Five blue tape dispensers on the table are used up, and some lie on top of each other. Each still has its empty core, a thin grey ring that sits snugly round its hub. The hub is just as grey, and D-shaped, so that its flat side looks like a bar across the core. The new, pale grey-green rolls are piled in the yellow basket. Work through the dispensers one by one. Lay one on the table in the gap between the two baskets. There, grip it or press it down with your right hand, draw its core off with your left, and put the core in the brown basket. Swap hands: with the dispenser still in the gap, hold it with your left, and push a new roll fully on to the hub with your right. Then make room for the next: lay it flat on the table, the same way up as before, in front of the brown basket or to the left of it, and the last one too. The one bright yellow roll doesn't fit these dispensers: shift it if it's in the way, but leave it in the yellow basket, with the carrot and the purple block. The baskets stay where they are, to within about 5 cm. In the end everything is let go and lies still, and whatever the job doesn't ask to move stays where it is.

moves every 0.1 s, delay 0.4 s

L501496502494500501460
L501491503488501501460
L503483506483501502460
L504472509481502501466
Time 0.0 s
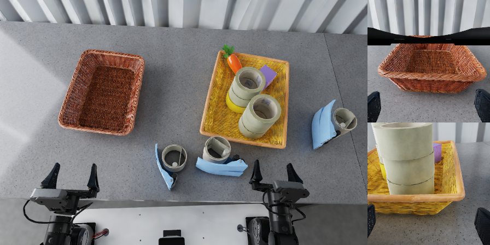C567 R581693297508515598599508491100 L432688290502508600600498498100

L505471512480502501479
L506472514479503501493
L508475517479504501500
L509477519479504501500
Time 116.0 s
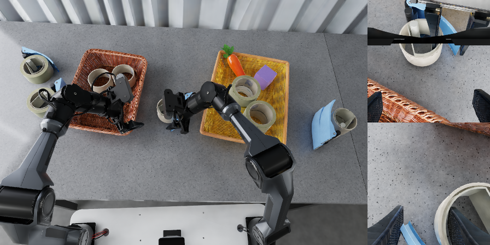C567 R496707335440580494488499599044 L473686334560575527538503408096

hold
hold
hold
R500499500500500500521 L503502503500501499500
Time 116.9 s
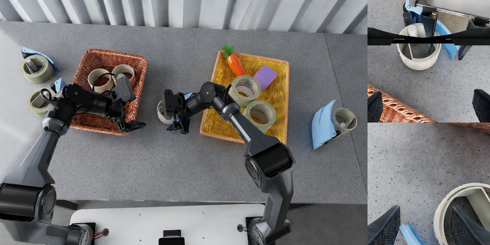C567 R496707335440580494489499599063 L474688334562575524539498408096

R512474509498510501500 L519502519506503497500
R519479518499514501500 L518501520506503497500
R524485526499516501500 L517501520506503497500
R525488529499516501500 L516500518505503498500
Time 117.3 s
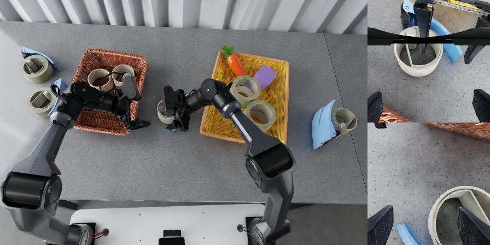C567 R496701337440580496491498600064 L478692338564574521536495407096

R517491521500511501500 L512497513505502498500
R514496519500510501500 L510495510505502499500
R512500518500510500500 L508493509505501499500
R512501519500510500500 L507493509505501499500
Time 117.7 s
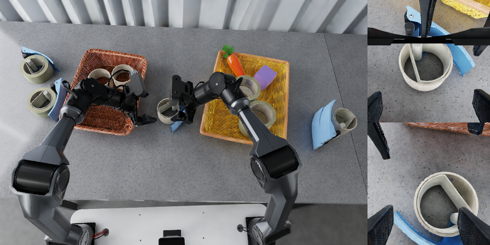C567 R503696344439579505506499600064 L483695343566572520534496406096

R511502518500509500500 L506492508505501499500
R509502516500508501500 L505491506506501499500
R507502514500507501500 L504490505506501499500
R505502512501506500500 L503489504505501499500
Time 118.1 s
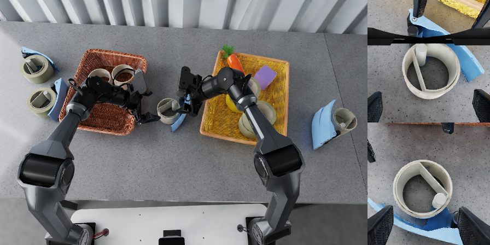C567 R507695350440579511516499599064 L485697345567571520533495406096

R505502511501505500500 L503490503504501499500
R505502511501505500500 L503490503504501500500
R505502512501505500500 L502489503505501500500
R504502510501505500500 L502490502504501500500
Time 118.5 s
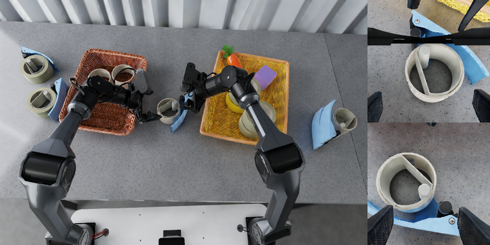C567 R510696353441579514522500598064 L486698346568571521533496406096

R502500508501503500500 L501493501503501500500
R501499506 L501494501
R501499505 L500496500
R501499504 L500497500
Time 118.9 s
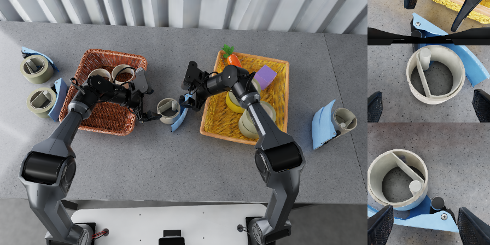C567 R512697356441579516526500597064 L486697347568570521533497406096

R500499503
R500500502
R500500502
hold
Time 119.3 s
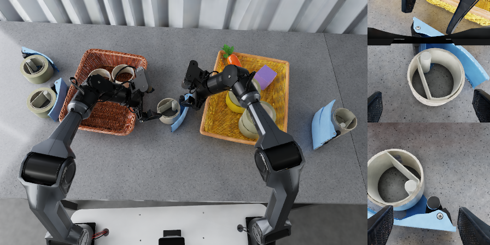C567 R512697357442579517527499596064 L486695347568570522532499405096

hold
hold
hold
hold
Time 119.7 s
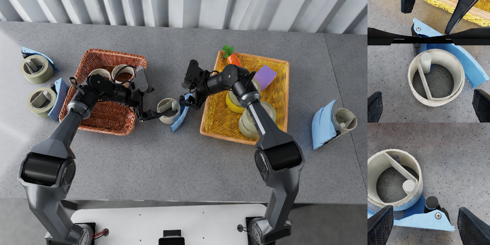C567 R512697357442579517528499596064 L486695347568570522532499405096

R500500500500500500460 L508502499500504500500
R500500500500500500460 L516504499500507500500
R499502500501500502460 L525508498500512500500
R499505500501500504470 L529513495498514500500
R499506499501500504484 L521512495498511501500
R498509498501500505500 L516514495498509501500
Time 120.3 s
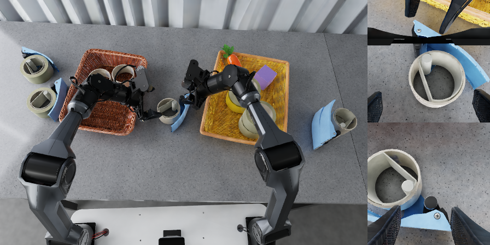C567 R512697357442579518528499596030 L488694348569569522530501405096

R498510498502500506500 L512515496498507500500
R498508498502500506500 L511514496498506500500
R499505498501500504500 L507514496498505500500
R499502498501500503500 L504512496498503499500
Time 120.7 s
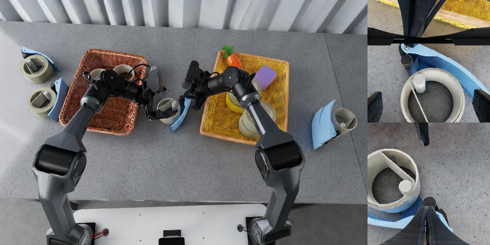C567 R512700358439577519528499596000 L496697348570570514518501402096

R499501497 L502511496
R499502496 L502511496
R499504495 L501513496
R500506495 L501514497
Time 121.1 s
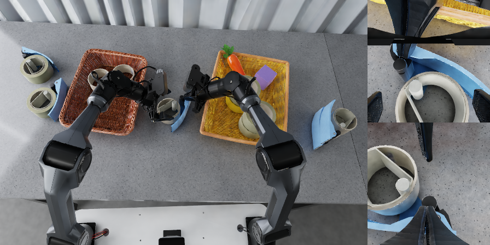C567 R511703358436574521529498596000 L498702348570570510513502401096

R500508495 L501513497
R500507494 L501510497
R500507494 L501507497
R501507494 L501506496
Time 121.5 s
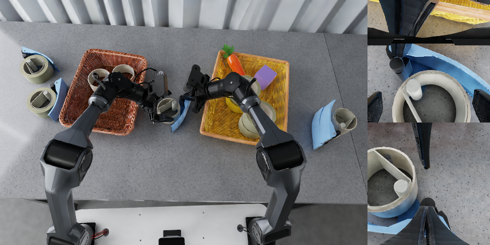C567 R511703359436573522529497596000 L499704348571570510511502401096

R501507494 L501505496497500500500
R501507494 L501505496497500500500
R501507494 L501504496
R501507494 L500504497
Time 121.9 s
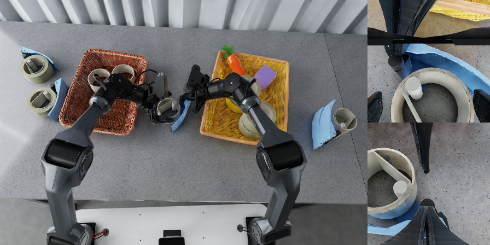C567 R511703359435573523530497595000 L499705348571570510511502401096

R501506494 L500503497
R500506495497499499500 L500502498
R500506495
R500505496
R500505497
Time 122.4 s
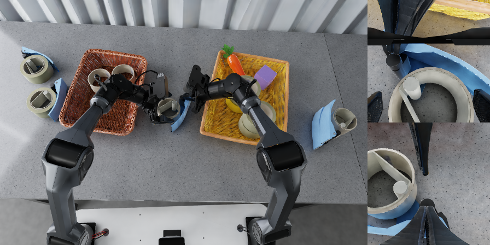C567 R511703359435572523530497595000 L499706348571570509511501401096

R500505497
R500505497
R500504497
R500504497
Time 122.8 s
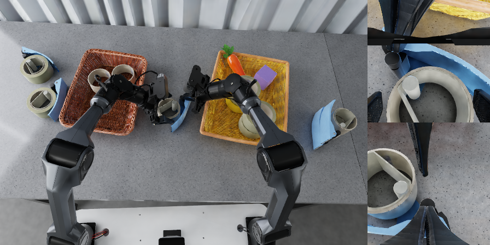C567 R511703359435572523530497595000 L499707347571570509512500401096

R500504497
R500504497
R500504497
R500504497
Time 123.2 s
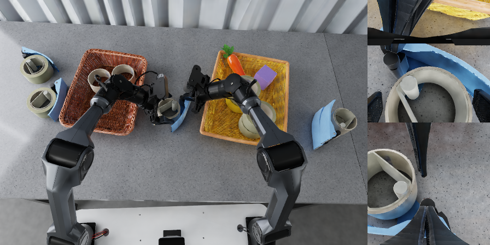C567 R511703359435572523531498595000 L499707347571570508511500401096

R500504497
R500503497
R500504497
R500504497
R500505497 L500499500500500499477
R500506497 L500499500500500500477
R500506497 L500500500500500500489
R500506497 L500500500500500500492
R500506497 L499490500500499500492
R500506497 L499481500500499500492
R500506498 L500471500500496500490
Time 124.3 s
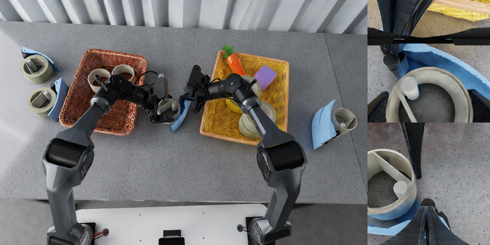C567 R511703359435572523531498595000 L499706347571570508511500401083

R501506498 L500463501502494500490
R500506498 L499460501502493500490
R500506498 L500461502502493500490
R499502500500499501500 L496469503502490500490
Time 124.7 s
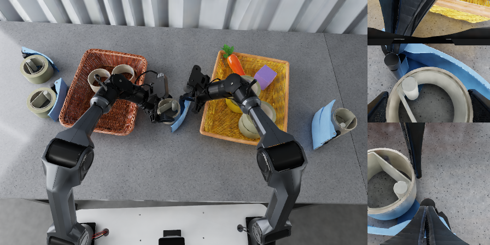C567 R511703358435572523531498595000 L499704347571570508513498401082

R499498501501500502500 L492476504502487500490
R496485504503501504500 L484482507503483500490
R494472507504503506500 L477487511503480500490
R501466507504506505500 L470490514503478501490
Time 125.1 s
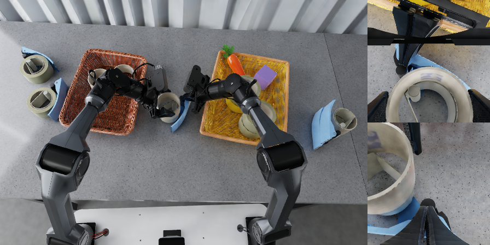C567 R511703358435572522530498595000 L499693347570570513521497402082

R507460507503508505500 L465491517503477501490
R520454507505511505500 L463492518503477501490
R530449508507514504500 L463494518503477501490
R536448509508515504500 L462495518503477501490
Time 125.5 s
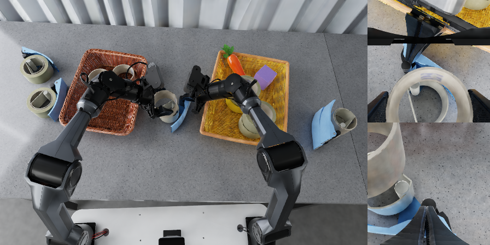C567 R511703358434572522530499595000 L495689346568570522535496406082

R537450509507515504500 L462496518504477501490
R537453508507514504500 L461496519504477502490
R538454508507514504500 L460497519504477502490
R538456508508514503500 L459497520504477502490
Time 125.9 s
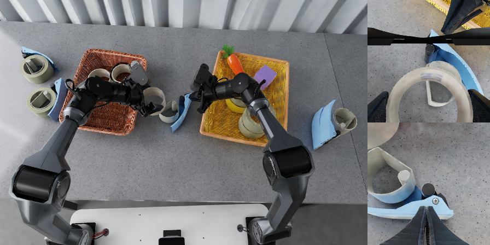C567 R518698356437573524538502593000 L484686347561570536555495416082

R539457509508514503500 L458498520504477503490
R540458509508514503500 L457498520505477503490
R541460510507514503500 L456498520505476503490
R542462510507514502500 L457500521506477503490
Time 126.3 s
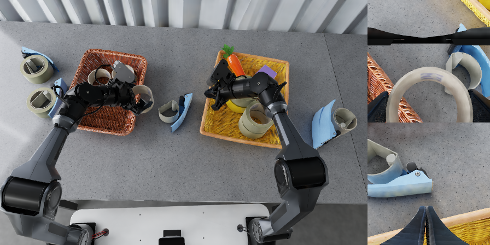C567 R533690356441574532550502586000 L473686349551571549574494433082

R542464511508513502500 L458500521506477504490
R542464513509513502500 L465503521506480504490
R543464515510513502500 L471505521507482504490
R544467516510513502500 L480510521508488504490
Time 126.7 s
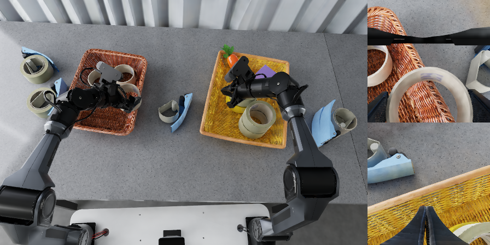C567 R545686356445575538559503580000 L463686350540572557586493449082

R542468516510512501500 L486512522508493504490
R530470516510509501500 L489509520508496505490
R525472516510508501500 L491510520508498505490
R524475516510507501500 L491510519508498505490
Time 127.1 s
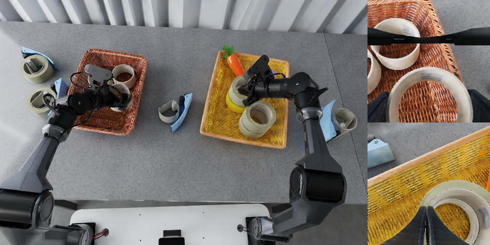C567 R559684357450576542568504573000 L455690352528573562594492467082

R524477517510507501500 L491510519508499506490
R522477517510506500500 L491508519508498506490
R518478517510506501500 L491506518508498506490
R514477517510505501500 L491504517507498505490
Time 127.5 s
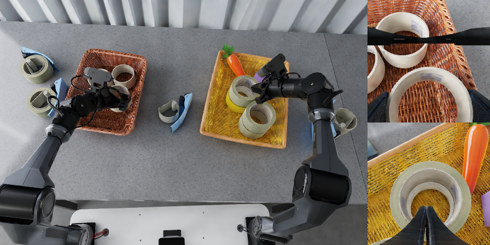C567 R569683358454576546574504567000 L454694354526573563595492470082

R513477517510505501500 L492503516507499506490
R512477517510504501500 L491503515507499506490
R512476517510504501500 L491503515507499506490
R511476517510504501500 L491504514507499506490
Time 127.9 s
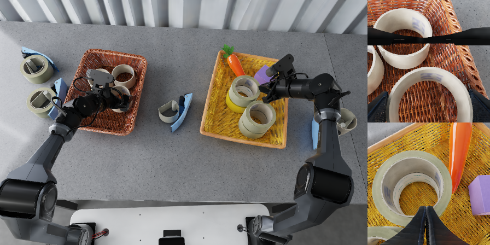C567 R576684359456576548577504564000 L454698355526572564595492471082

R509475516510504501500 L491504513506499506490
R506474515510504501500 L491503513506499506490
R504474515510504501500 L491503512506499506490
R503474515510503501500 L491502511506499506490
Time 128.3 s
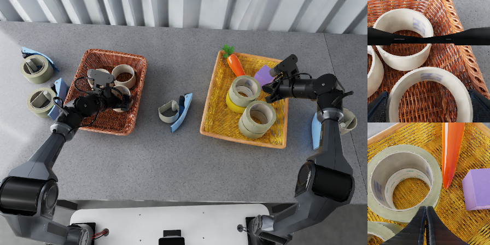C567 R579685360457576548578504563000 L455699357526572565595492470082

R503474515510503501500 L491502511505499506490
R503474515510503501500 L491502510505499506490
R503478512509503500500 L491501511505499506490
R502485508506503500500 L492500509505499506490
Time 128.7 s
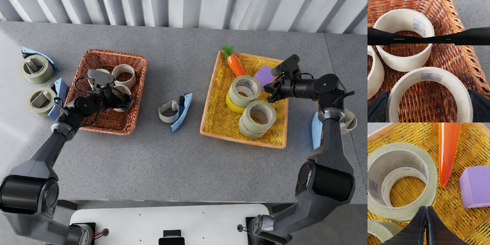C567 R579685360457576549578504562000 L455700357526571565595492470082

R502490505504502500500 L494498507504499504490
R501493502503501500500 L497496505503500502490
R500495501 L500497502
R500497500 L500497501
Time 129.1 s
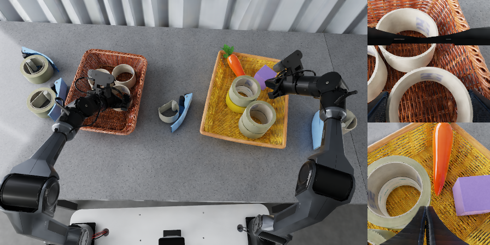C567 R580681363457573554579501561000 L453701358523571566596496471082

L500497501
L500498501
L500498501
L500498501
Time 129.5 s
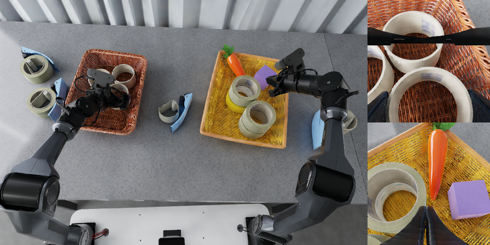C567 R580679364458571556580500560000 L452701359522570568596499470082

hold
hold
hold
R497503503500498500534 L500499501501500500514
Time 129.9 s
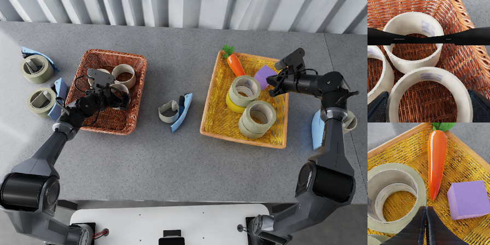C567 R580678364458571556580500560000 L452701359522570568596498471082

R493504506500497499534 L500499501500500500513
R489506511500495499523 L500490500500500500508
R486508515499494500500 L500481500
R483511517499492500500 L501477497
R482512516499492500500 L502475495499502500500
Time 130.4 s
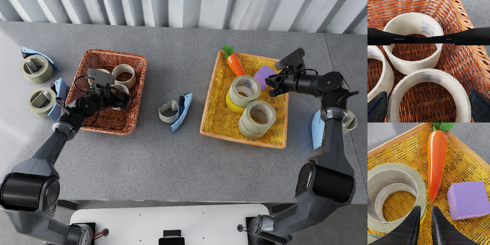C567 R580678364458571557579499561030 L452701359522570568596498470094

R482513513499492500500 L511483486499505500500
R483514511498493501500 L520492477500509500500
R487515508499494501500 L528500470500511500500
R490517505499495501500 L532507466499512500500
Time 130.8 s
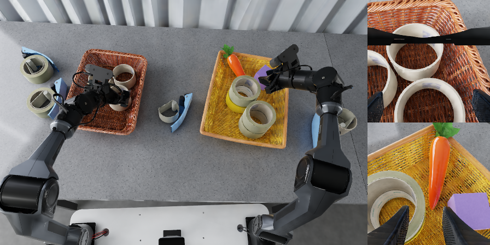C567 R576681369455571554576498565033 L452694360522569569596499470094

R493518502499497500500 L533508466499512499500
R495520501 L532508467499512499500
R495520500 L531507467500512499500
R496519500 L531508467500512499500
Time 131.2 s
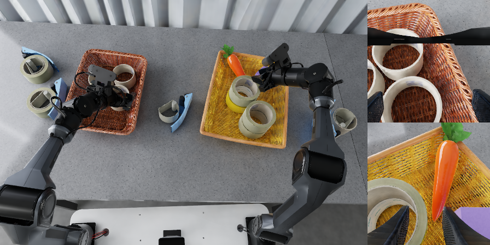C567 R572685372452571551571498570033 L460692353529569567592499461094

R496513499 L532508466499512499500
R496508499 L532509466499512499500
R496505499 L532509465499512499500
R496505498 L530510466498512499500
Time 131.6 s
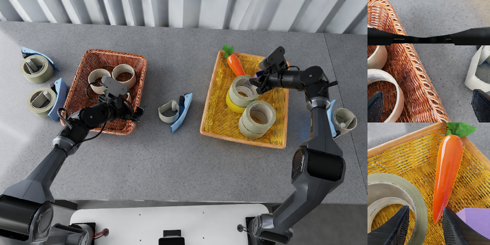C567 R572690373452571551571497570033 L470692343539567563586498449094

R496505498 L521509475498509499500
R496505498 L519509478498508499500
R496505499 L518510478497507499500
R497503499 L518510477497507500500
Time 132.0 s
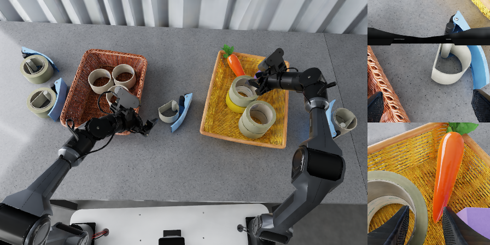C567 R572691373452571551571497570033 L480693334547566559578499438094

R498502499 L516510479497506500500
L513510482497506500500
L511510484496505500500
L510510485496505500500
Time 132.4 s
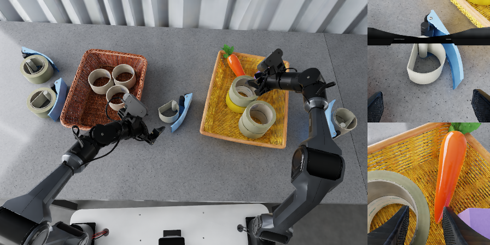C567 R571692373451571551571498571033 L486693329552565556574499432094

L509510485496504499500
L509510485496504499500
L509510486496505500500
L508509487496504500500
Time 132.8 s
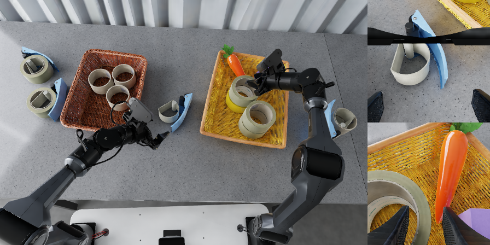C567 R571692373451571550571498571033 L489693326554564554571500430094

L506509489496503500500
L505509490496503500500
L503510491496503500500
L503510491496502500500
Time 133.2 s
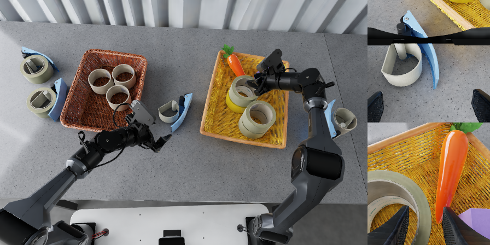C567 R571692372451571550571499571033 L491694324556564553569499428094

L503510491496502500500
L503510491495502500500
L503508493496502500500
L503506494497502500500
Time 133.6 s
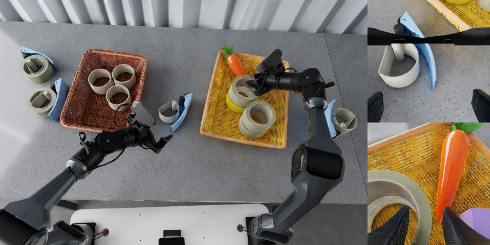C567 R571692372451571550571499571033 L491693324556563553569500427094

L502505495497502500500
L501504497
L501503498
hold
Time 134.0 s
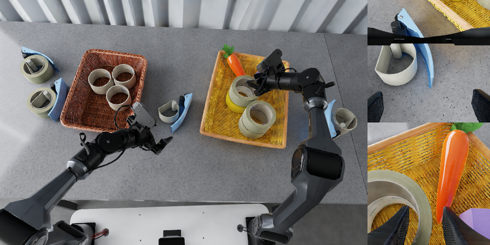C567 R571692372451571550571499571033 L492695323557564551568498427094

hold
hold
hold
R500500500500500500474 L499500501500499500460
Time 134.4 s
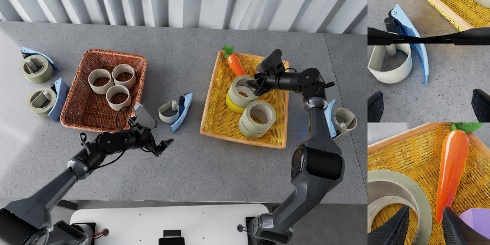C567 R571692372451571550571499571033 L492696322558565549567497426094

R500500500500500500474 L499500501500499500460
R501500500500500500487 L499500501500499500460
R501500500500500500492 L499500501500500500460
R501500500500500500492 L499500501500500501474
R501500500500500500492 L500500500501500501491
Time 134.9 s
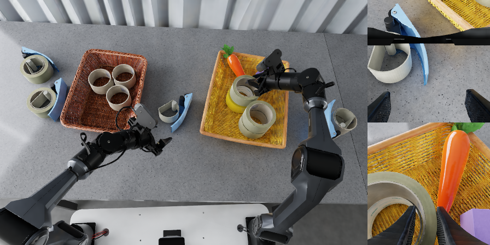C567 R571692372451571550571499571016 L492696321558565549567496426059

hold
hold
hold
L503500503
